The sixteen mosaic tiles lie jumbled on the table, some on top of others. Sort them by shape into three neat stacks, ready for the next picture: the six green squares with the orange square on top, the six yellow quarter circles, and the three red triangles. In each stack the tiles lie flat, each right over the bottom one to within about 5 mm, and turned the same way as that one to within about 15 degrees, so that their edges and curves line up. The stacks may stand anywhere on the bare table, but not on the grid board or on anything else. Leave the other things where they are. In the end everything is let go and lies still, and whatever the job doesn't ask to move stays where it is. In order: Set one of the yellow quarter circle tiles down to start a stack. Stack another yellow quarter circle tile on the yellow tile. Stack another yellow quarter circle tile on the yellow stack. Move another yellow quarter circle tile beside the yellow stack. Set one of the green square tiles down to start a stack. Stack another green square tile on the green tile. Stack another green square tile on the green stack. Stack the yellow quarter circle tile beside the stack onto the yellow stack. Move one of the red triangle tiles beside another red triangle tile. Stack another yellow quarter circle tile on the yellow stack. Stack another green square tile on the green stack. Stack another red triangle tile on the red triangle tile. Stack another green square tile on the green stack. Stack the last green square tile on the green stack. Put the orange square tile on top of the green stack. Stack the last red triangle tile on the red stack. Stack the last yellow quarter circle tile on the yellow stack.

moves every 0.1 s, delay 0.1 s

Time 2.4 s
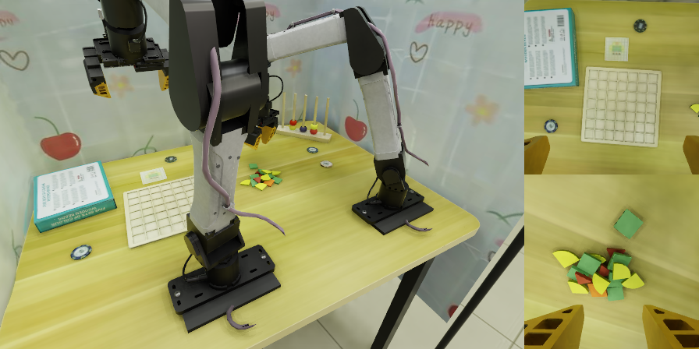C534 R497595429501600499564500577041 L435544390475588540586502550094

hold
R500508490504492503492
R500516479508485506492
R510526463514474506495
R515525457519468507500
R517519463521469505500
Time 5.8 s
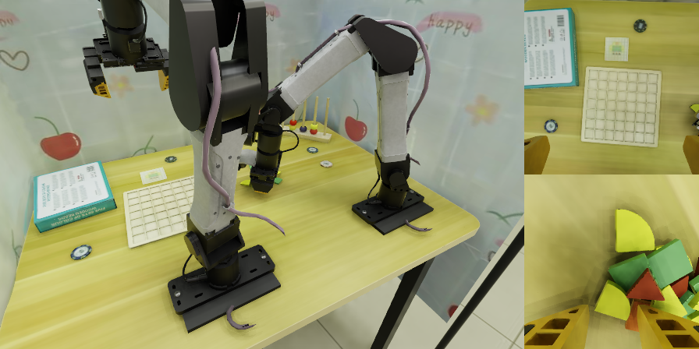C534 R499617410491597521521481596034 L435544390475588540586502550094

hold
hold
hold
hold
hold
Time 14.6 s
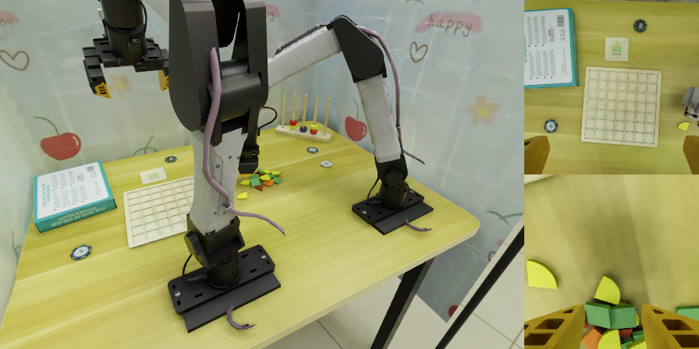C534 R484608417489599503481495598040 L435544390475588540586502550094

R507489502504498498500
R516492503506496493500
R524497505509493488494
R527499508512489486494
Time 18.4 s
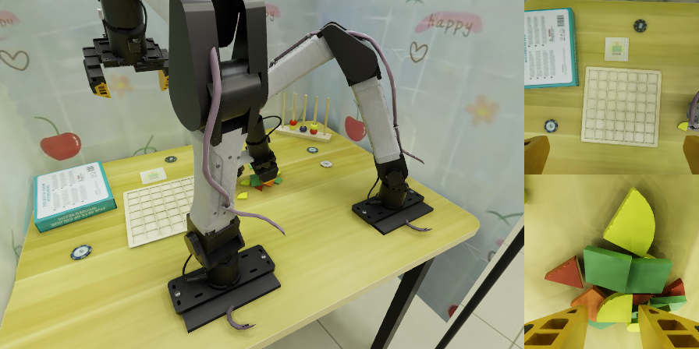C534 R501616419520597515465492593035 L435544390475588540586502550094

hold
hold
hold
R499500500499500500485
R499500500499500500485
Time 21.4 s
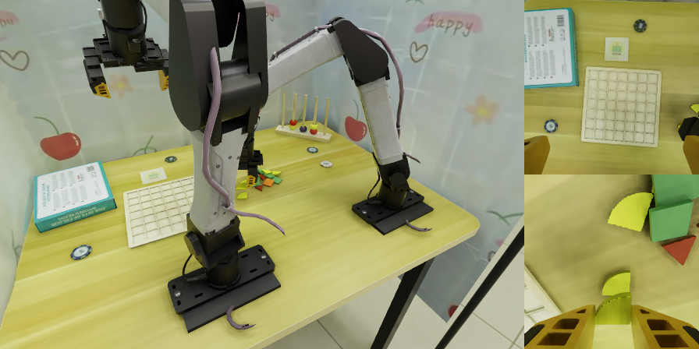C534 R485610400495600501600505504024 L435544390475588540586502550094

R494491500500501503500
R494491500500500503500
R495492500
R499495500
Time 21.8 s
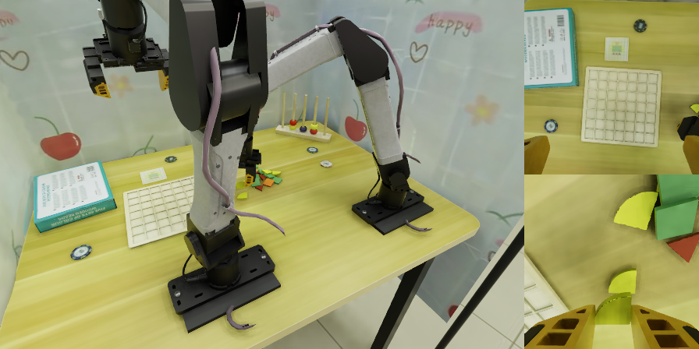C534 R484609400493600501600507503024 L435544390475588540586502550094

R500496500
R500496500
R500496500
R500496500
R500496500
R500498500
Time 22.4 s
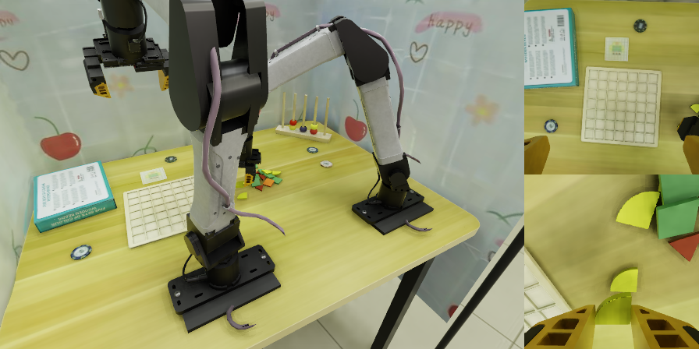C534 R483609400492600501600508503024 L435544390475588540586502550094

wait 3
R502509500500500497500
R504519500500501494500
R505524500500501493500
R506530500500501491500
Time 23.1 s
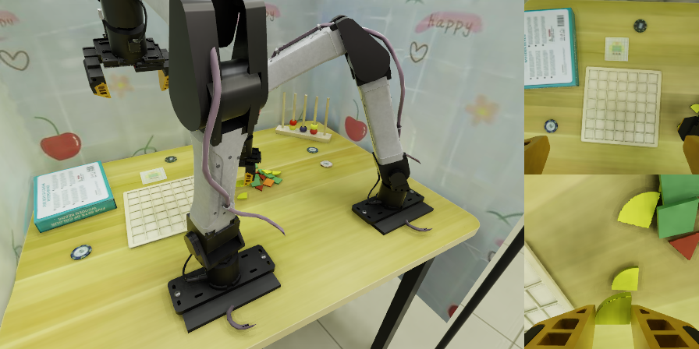C534 R483608400492600501600508503024 L435544390475588540586502550094

R507529500500501491500
R506526500500500492500
R505519500500500494500
R504517500500501495500
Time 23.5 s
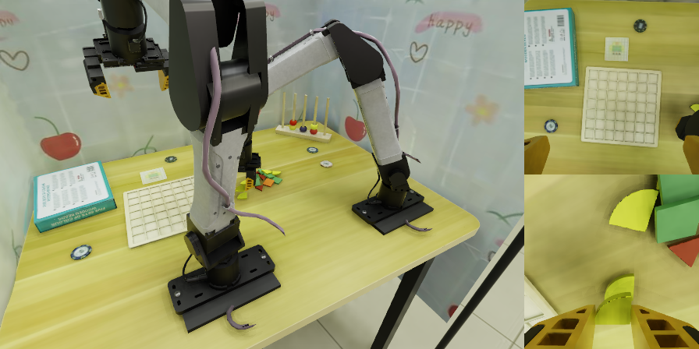C534 R484612400496600500600504503024 L435544390475588540586502550094

R503516500500501495500
R504516500500501495500
R503516500500501496500
R503516500500501496500
R504513500500501496500
R502508500
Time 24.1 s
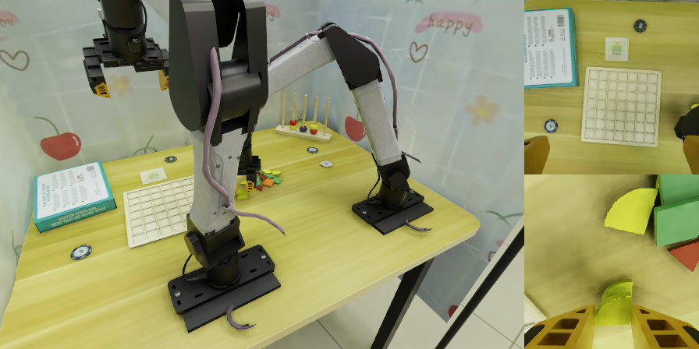C534 R485616400500600500600500503024 L435544390475588540586502550094

R501503501
hold
hold
hold
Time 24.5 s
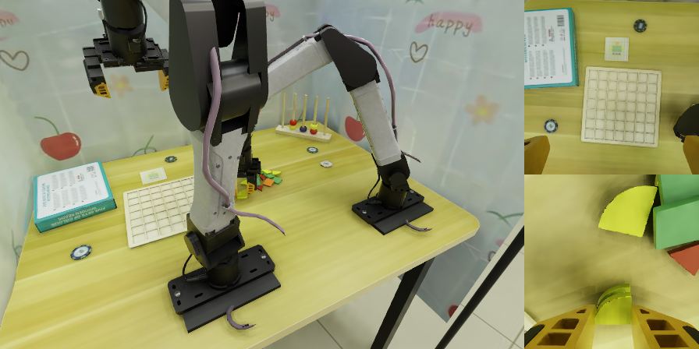C534 R485616400500600500600500502024 L435544390475588540586502550094

R500501501500500500517
R500501501500500500517
R500501501500500500510
hold
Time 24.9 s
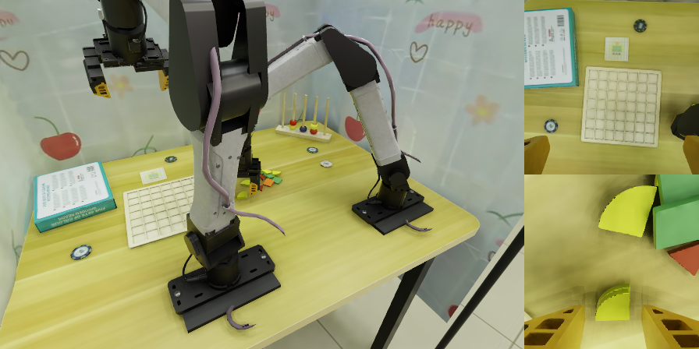C534 R485616400500600500600500502040 L435544390475588540586502550094

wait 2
R499494501501500502500
R497487501501500504500
R496479501501500506500
R494471501501500508500
R498467508501491510500
R503466514501481511500
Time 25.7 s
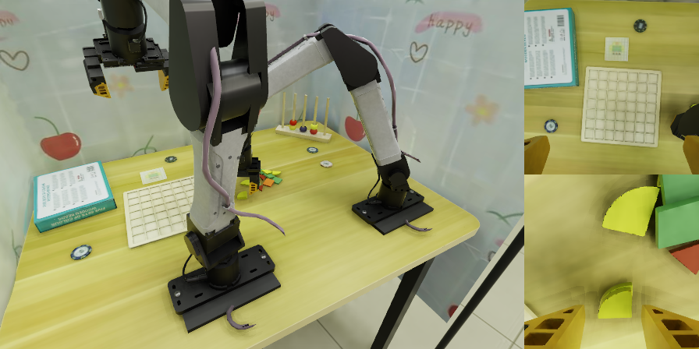C534 R484614400497600500600503503040 L435544390475588540586502550094

R515471526501462512500
R527480538502446511500
R532487542504435511500
R532490540506427513500
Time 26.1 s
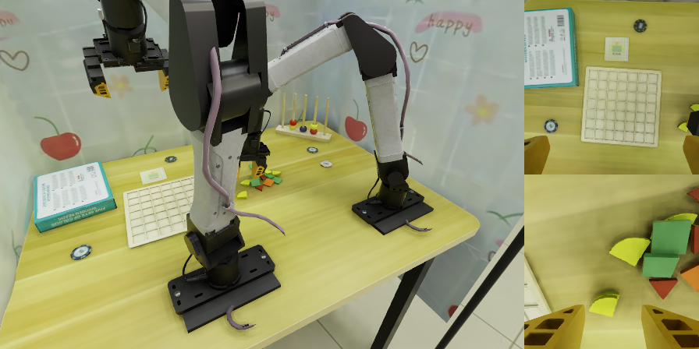C534 R488608410487599499593513533040 L435544390475588540586502550094

R531493536508424515500
R531495534510422517500
R526495526510431516500
R520495518509441515500
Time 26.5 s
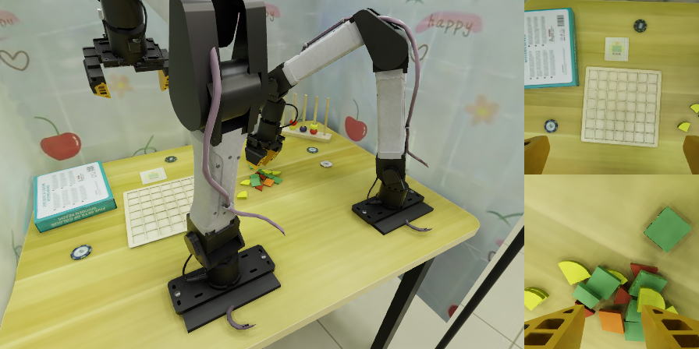C534 R498609426477597494554518582040 L435544390475588540586502550094

R511493506506458512500
R505491497503474509500
R502490493501485507500
R501490494500492505500
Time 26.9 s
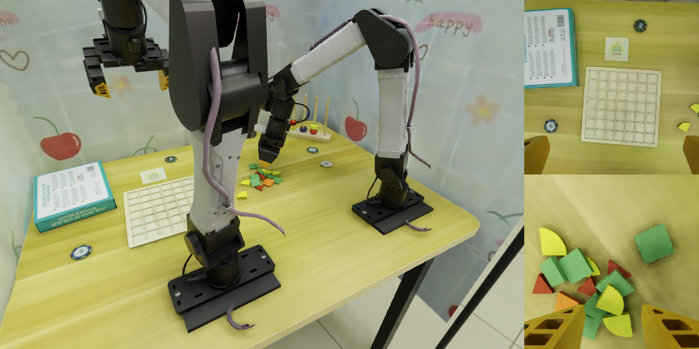C534 R501610430473596490517515597040 L435544390475588540586502550094

R502491495500495504500
R502491496499496504500
R502492497499498504500
R502496498
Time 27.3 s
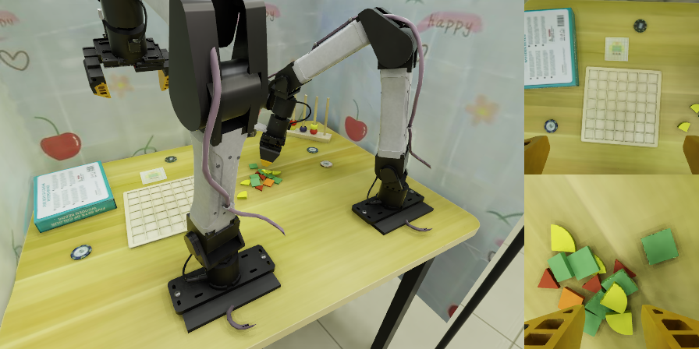C534 R501608429470595489512515598040 L435544390475588540586502550094

R501499498
hold
hold
hold
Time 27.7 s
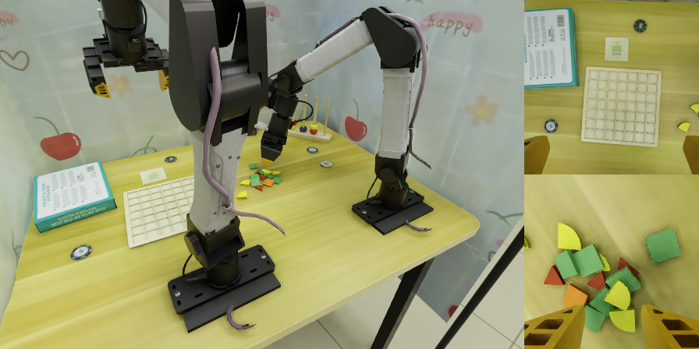C534 R501607429469594488511516598040 L435544390475588540586502550094

R502511500499498497500
R504521500498497494500
R505527499496497492500
R506531498495498491500
R504524499496498493500
R502517499497499495500
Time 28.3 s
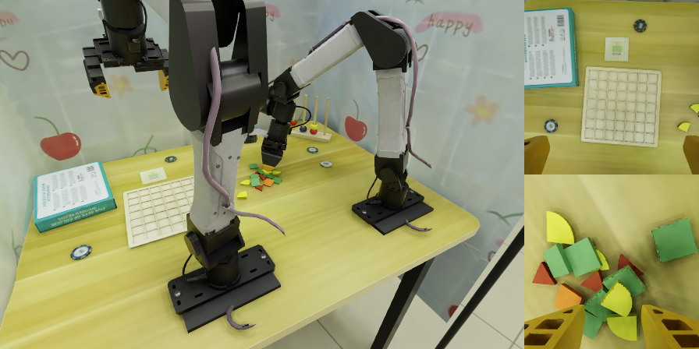C534 R502613428475595484510519598040 L435544390475588540586502550094

R500512500498499496500
R500509501499500497500
R499508501
R499507501
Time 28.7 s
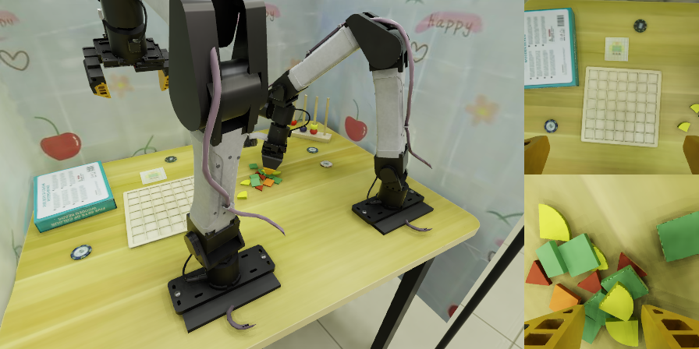C534 R503615428477596483510520598040 L435544390475588540586502550094

R499507501
R499507501
R499505501
R498502502
R497499503
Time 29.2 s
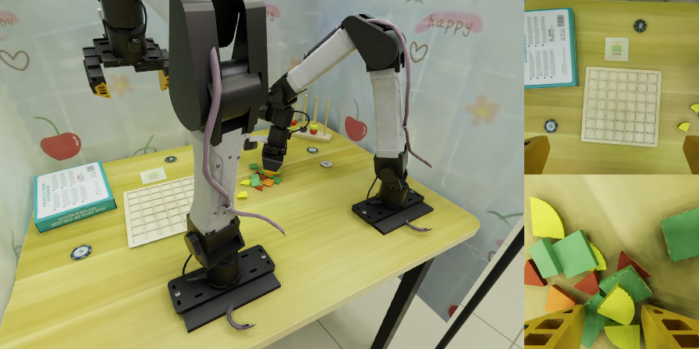C534 R503617427479596482510521597040 L435544390475588540586502550094

R497498503
R498499502
hold
hold
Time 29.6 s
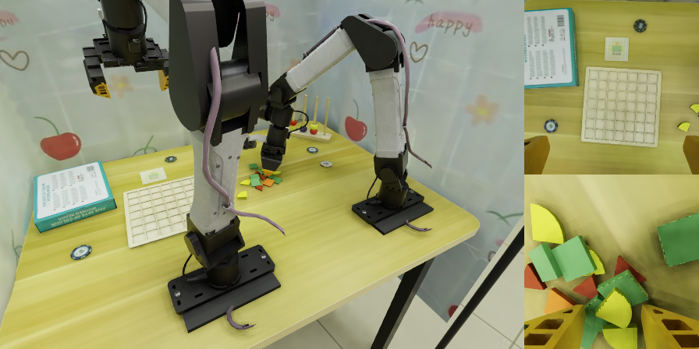C534 R503617428478596482510520597040 L435544390475588540586502550094

hold
R500500500500500500480
R500500500500500500480
R500500500500500500490
hold
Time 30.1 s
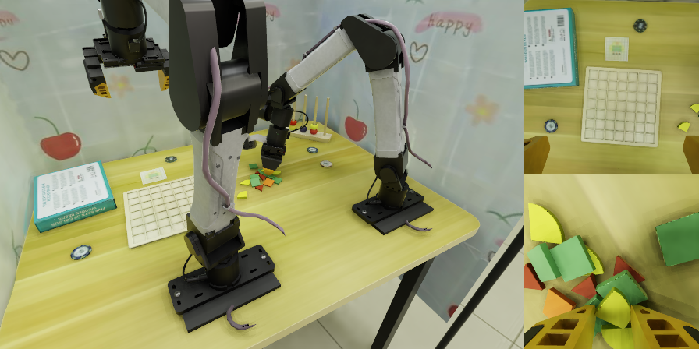C534 R503617428478596482510520597024 L435544390475588540586502550094

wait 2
R499493501501500502506
R498486502502500504500
R497478503504500506500
R496470505505500508500
R490469494509493507500
R484473482511485504500
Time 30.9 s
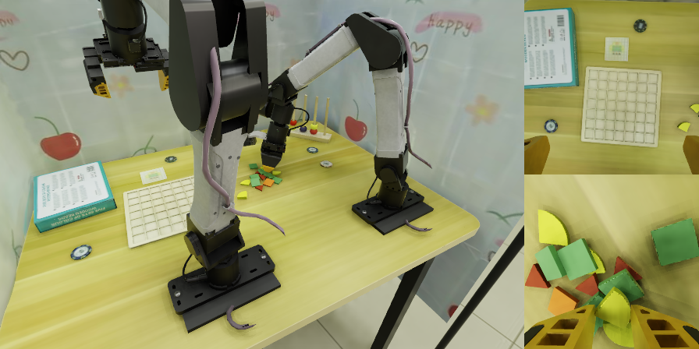C534 R502612429475596486509517598024 L435544390475588540586502550094

R476480465514473499500
R470483455517465497500
R466488453518461496500
R468497454518460494500
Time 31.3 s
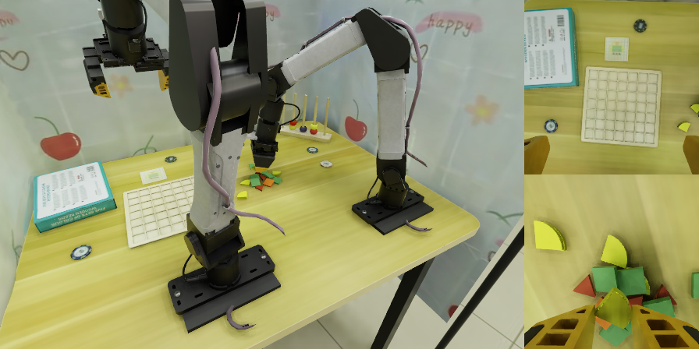C534 R491606414481598491476504597024 L435544390475588540586502550094

R475503462515465492500
R480503469513470493500
R487500485509481496500
R494499496506490499500
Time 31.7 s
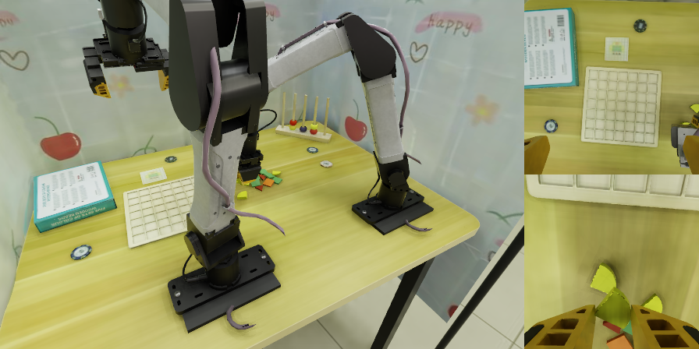C534 R483607401490599498445496583024 L435544390475588540586502550094

R499499502504496500500
R501500502503498500500
hold
R502500499
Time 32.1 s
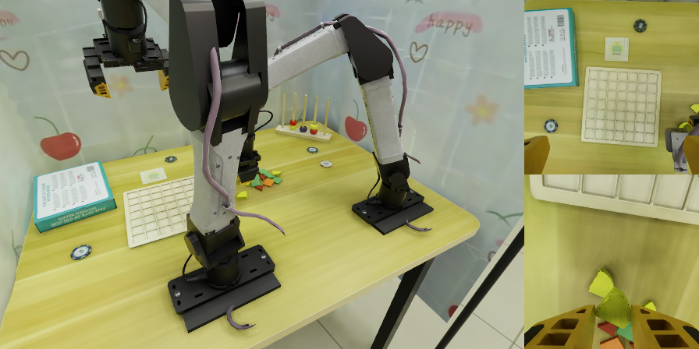C534 R483607402490600501443494582024 L435544390475588540586502550094

R502500499
R501500498
hold
hold
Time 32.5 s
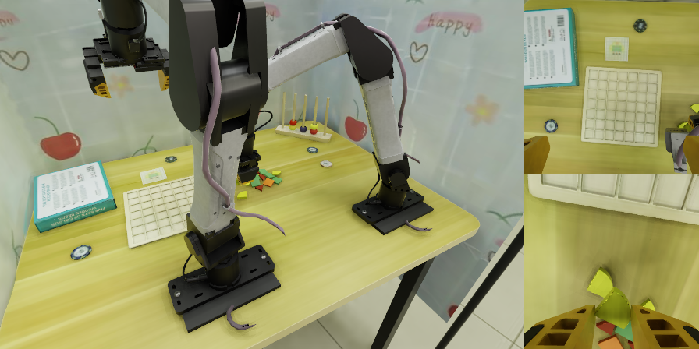C534 R483607402491600501442493581024 L435544390475588540586502550094

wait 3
R504509499499499497500
R507518497499498494500
R509524497499498492500
R510528498499499491500
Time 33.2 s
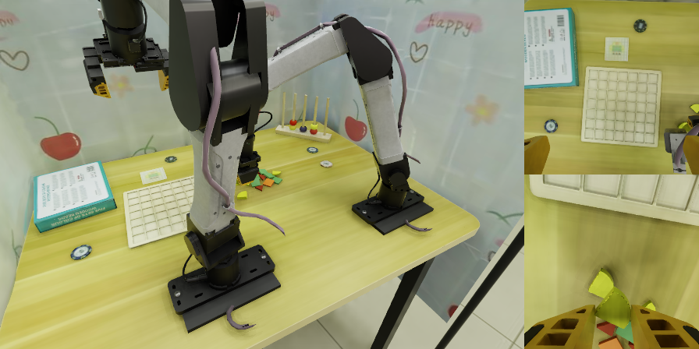C534 R483608401492600501441494581024 L435544390475588540586502550094

R509523499499499492500
R508517499499500494500
R506512499499500496500
R505509500499500497500
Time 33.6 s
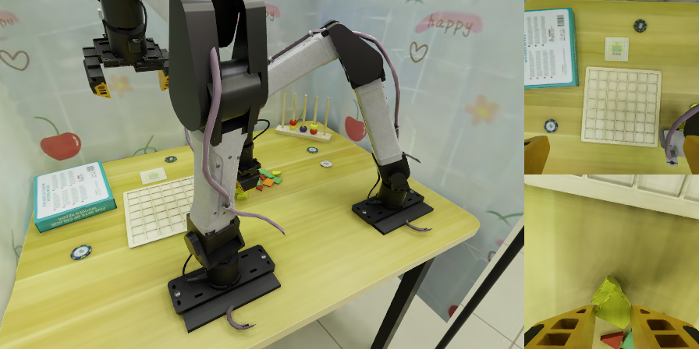C534 R484613401497600501440498580024 L435544390475588540586502550094

R505509500500500497500
R505509500500500497500
R505509500500500497500
R505509499499500497500
R505508499
R504505499
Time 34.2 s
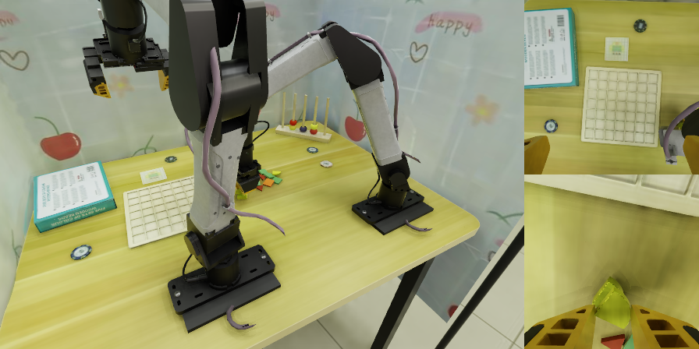C534 R485615401499600501440499580024 L435544390475588540586502550094

R502502500
hold
hold
R500500500500500500517
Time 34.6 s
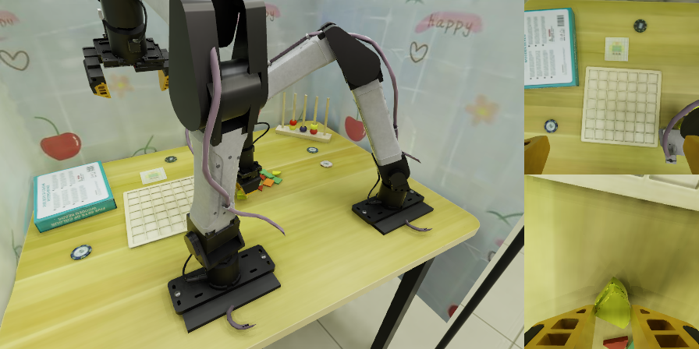C534 R485615401500600500440500580024 L435544390475588540586502550094

R500500500500500500517
R500500500500500500510
hold
hold
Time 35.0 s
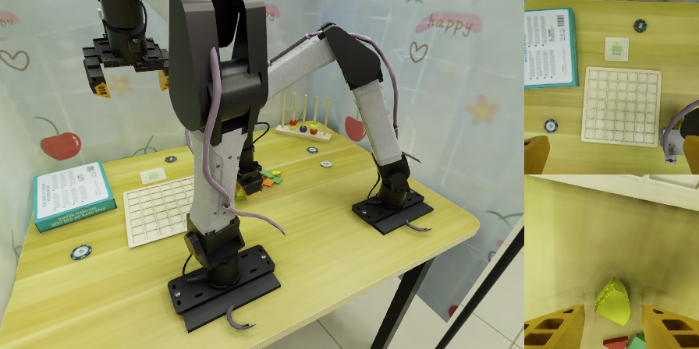C534 R485615401500600500440500580040 L435544390475588540586502550094

hold
R498494500500500502500
R496487501500500504500
R494478501501500507500
R491470501501500509500
R495471505500510510500
R498474509499520509500
R507480517495541507494
R511484525493558506494
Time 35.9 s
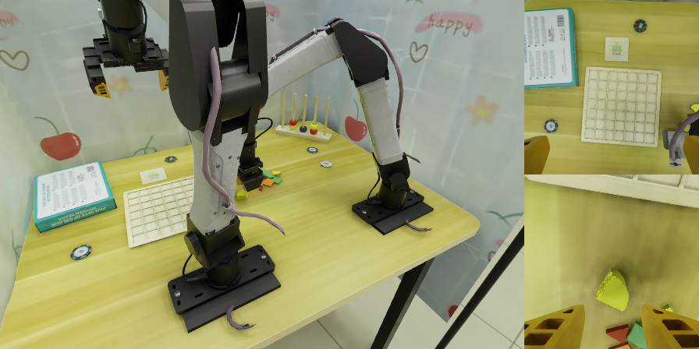C534 R487612402497600500450498587038 L435544390475588540586502550094

R514484530491571506500
R513483529490576507500
R512483526490577507500
R512483526489578506500
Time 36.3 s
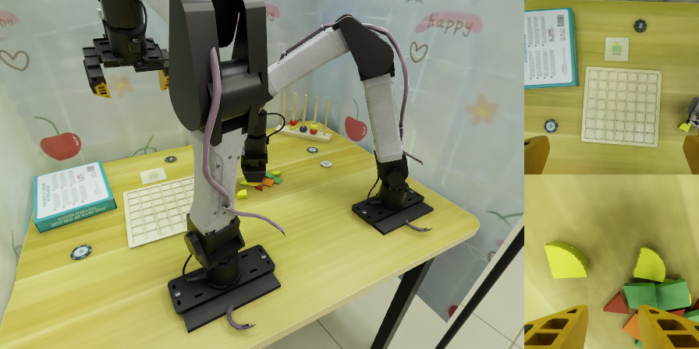C534 R494612412496600497518504598035 L435544390475588540586502550094

R513484526489578504500
R513485527488579503500
R513487527488579503500
R513488527488579502500
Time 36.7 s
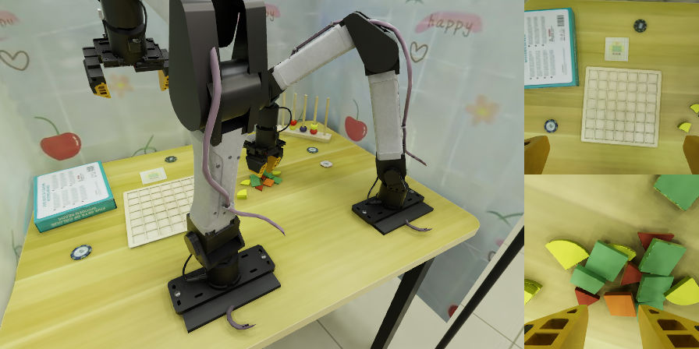C534 R501612420494599492581510557035 L435544390475588540586502550094

R513488527488578501500
R512488528489578500500
R509487523491566500500
R506487519493554501500
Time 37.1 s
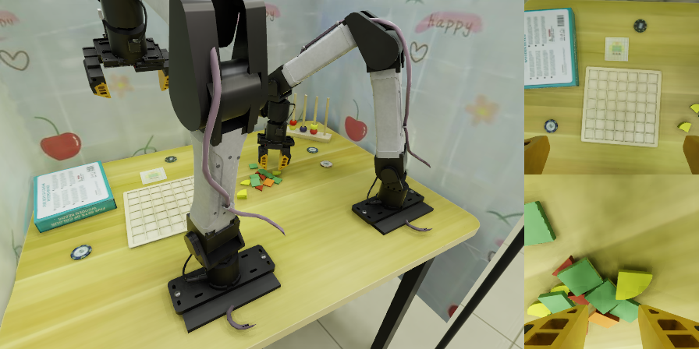C534 R508613428491599487599507486035 L435544390475588540586502550094

R501486511496535502500
R498486507498521503500
R496486505500511504500
R496486505501507505500
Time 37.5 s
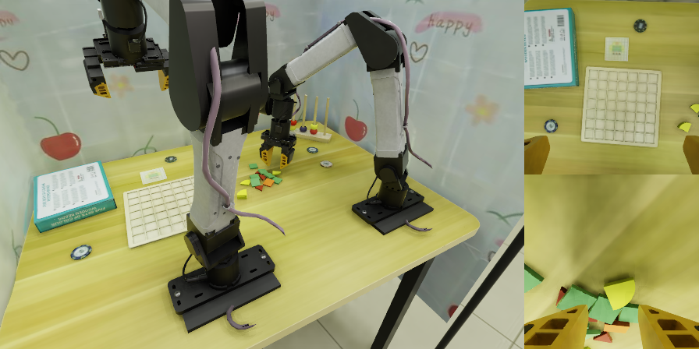C534 R509613429490598485592504461035 L435544390475588540586502550094

R496486506502505505500
R497486506502505504500
R497489505502504504500
R498493503501502503500
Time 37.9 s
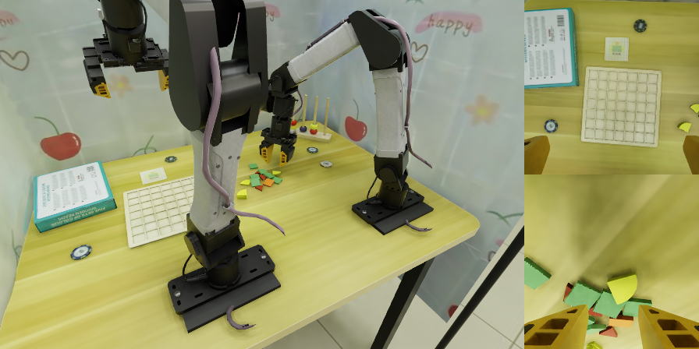C534 R508610430487598487590507457035 L435544390475588540586502550094

R499497501
hold
hold
hold
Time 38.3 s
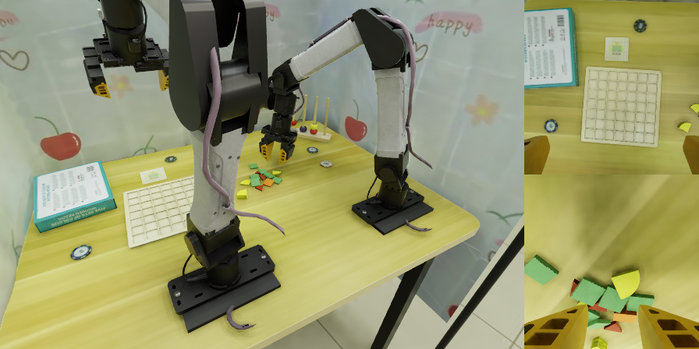C534 R508609430485598487590508457035 L435544390475588540586502550094

hold
hold
R503510500498500497506
R505520500496500494506
R506526499495500492500
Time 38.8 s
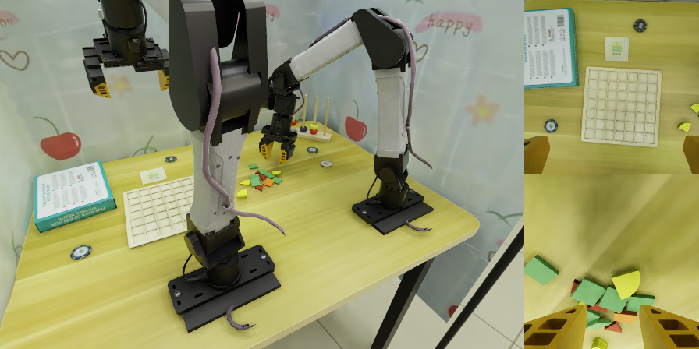C534 R508610430485598487590508456040 L435544390475588540586502550094

R506530497494500491500
R505525497495500492500
R503518499497500494500
R502513500498499496500
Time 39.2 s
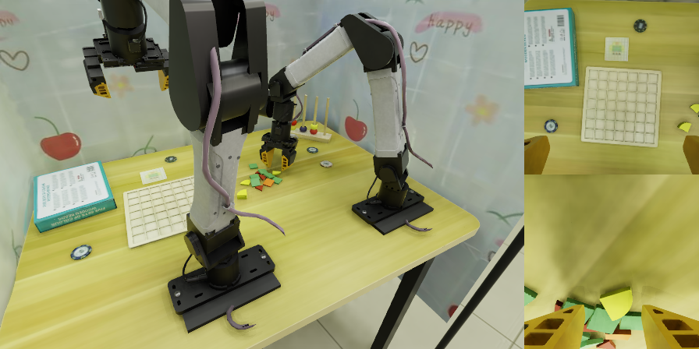C534 R510615430491598483590500456040 L435544390475588540586502550094

R501511500498500497500
R501510500498499497500
R501510500498499497500
R501510500498499497500
R501510500498499497500
R500507501
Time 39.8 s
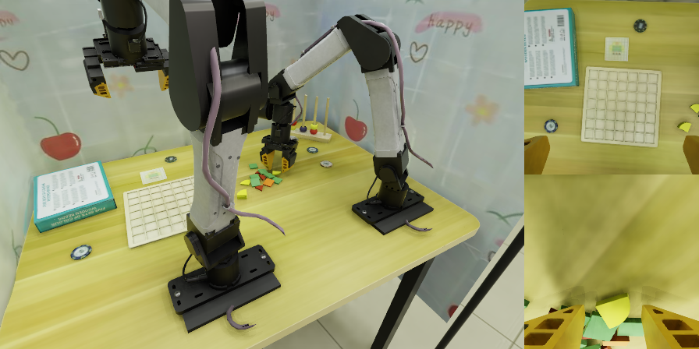C534 R510617429493598482590498456040 L435544390475588540586502550094

R498502502
R497499502
R497499502
R498499502
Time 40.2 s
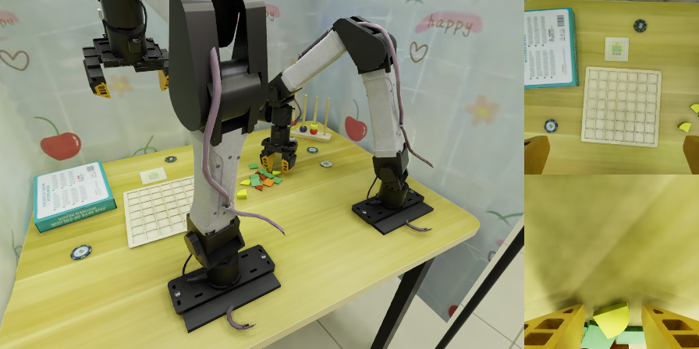C534 R510618429494598481590497456040 L435544390475588540586502550094

R498499501
hold
hold
hold
R500499500501500500480
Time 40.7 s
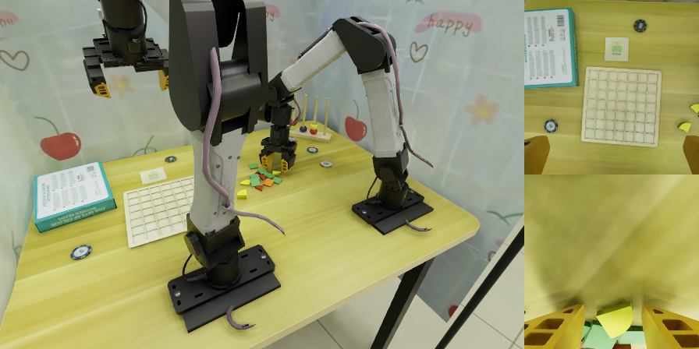C534 R510618430494598481590497457040 L435544390475588540586502550094

R500499500501500500480
R500499500500500500489
hold
hold
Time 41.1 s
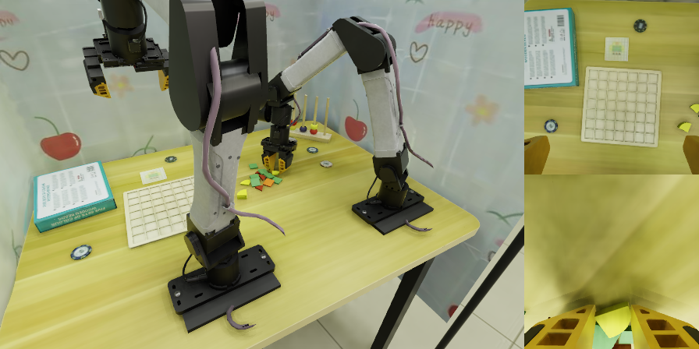C534 R510618430494598481590497457024 L435544390475588540586502550094

hold
R498493501502501502506
R496486502503501504500
R495478503505501507500
R494470505506501509500
R493468500507492508500
R493471494506482506500
R490477488508463507500
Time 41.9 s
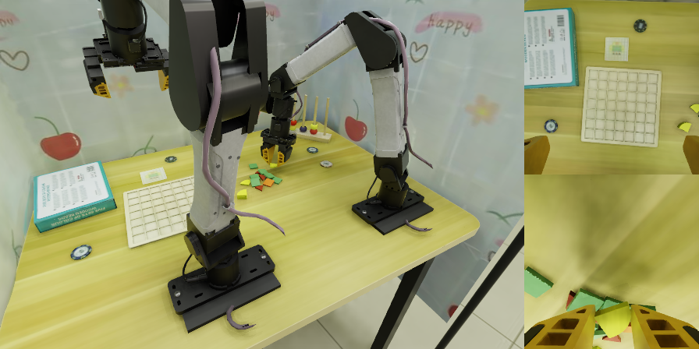C534 R508612431488598485591505459024 L435544390475588540586502550094

R485479482511447508500
R483483479514437509500
R482487479515432509500
R484490480515430509500
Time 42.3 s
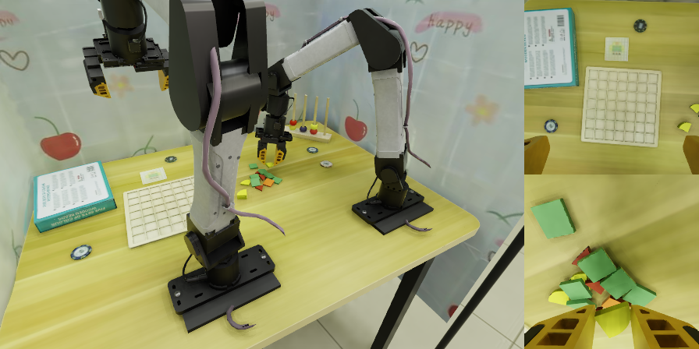C534 R503608424489598487598513516024 L435544390475588540586502550094

R484490481515429508500
R482491481515428508500
R481491481514428508500
R481493481514428506500
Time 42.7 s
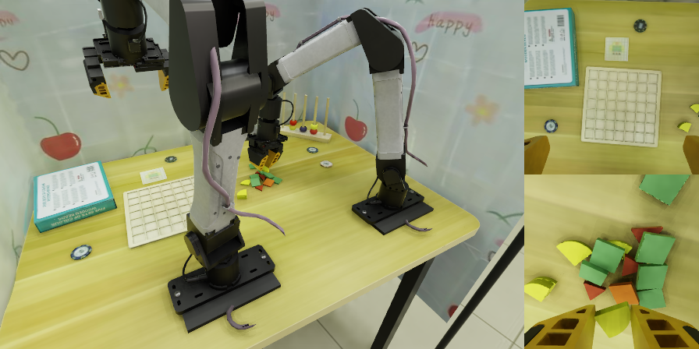C534 R499607418490599490569514571024 L435544390475588540586502550094

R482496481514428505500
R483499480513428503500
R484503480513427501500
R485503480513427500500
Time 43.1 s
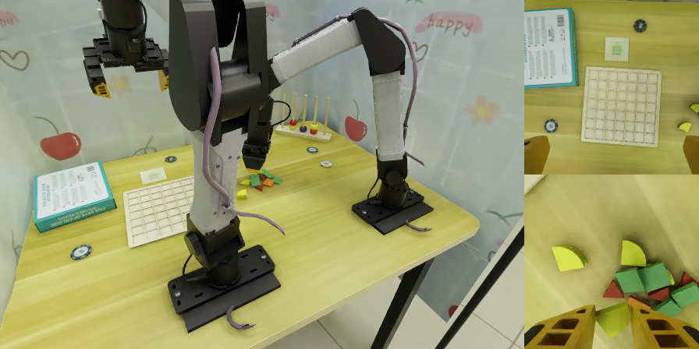C534 R491605410488599495496505600024 L435544390475588540586502550094

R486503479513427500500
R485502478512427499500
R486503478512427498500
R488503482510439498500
